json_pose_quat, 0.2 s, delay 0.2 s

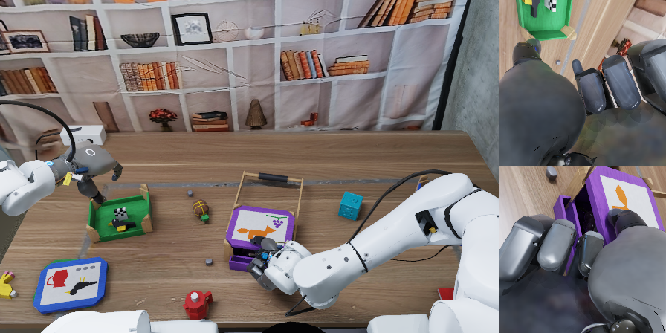R 472 23 82, 76 63 -17, 16 6 98, 7, tips -53 -156 227, -54 -171 227, -28 -136 138, -7 -141 132, 7 -152 120. L 546 383 228, 29 21 -93, 93 -28 23, 50, tips -70 137 222, -70 199 222, -32 148 126, -15 158 120, 5 162 111. Camera -182 47 963, 73 -2 -68, -4 -100 -1
{"right": {"position": [0.472, 0.023, 0.082], "rotation": [0.257, 0.343, 0.682, 0.593], "gripper": 0.007, "thumb": [-0.053, -0.156, 0.227], "index": [-0.054, -0.171, 0.227], "middle": [-0.028, -0.136, 0.138], "ring": [-0.007, -0.141, 0.132], "little": [0.007, -0.152, 0.120]}, "left": {"position": [0.546, 0.383, 0.228], "rotation": [0.007, 0.780, 0.599, 0.181], "gripper": 0.050, "thumb": [-0.070, 0.137, 0.222], "index": [-0.070, 0.199, 0.222], "middle": [-0.032, 0.148, 0.126], "ring": [-0.015, 0.158, 0.120], "little": [0.005, 0.162, 0.111]}}

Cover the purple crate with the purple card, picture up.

{"right": {"position": [0.471, 0.023, 0.081], "rotation": [0.257, 0.339, 0.683, 0.594], "gripper": 0.019, "thumb": [-0.056, -0.151, 0.229], "index": [-0.055, -0.174, 0.228]}, "left": {"gripper": 0.052}}
